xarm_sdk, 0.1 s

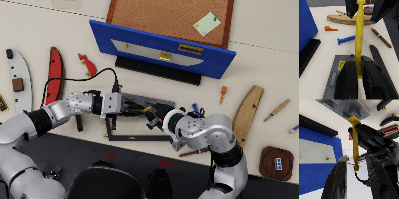R 267 -19 153, 34 62 -70, -80 59 14, 24. L 272 5 101, 13 -95 -27, -99 -12 -7, 6. Camera 82 -54 940, 26 5 -96, 20 -98 0
right.set_servo_cartesian([266.7, -19.5, 153.3, 169.0, 44.2, -134.2])
right.set_gripper_position(245)
left.set_servo_cartesian([271.7, 4.8, 101.3, -165.2, -73.6, -97.4])
left.set_gripper_position(66)

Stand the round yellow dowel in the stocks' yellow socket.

right.set_servo_cartesian([268.7, -17.7, 144.8, 169.4, 43.6, -133.9])
right.set_gripper_position(246)
left.set_servo_cartesian([271.7, 4.7, 101.3, -165.2, -73.6, -97.5])
left.set_gripper_position(0)
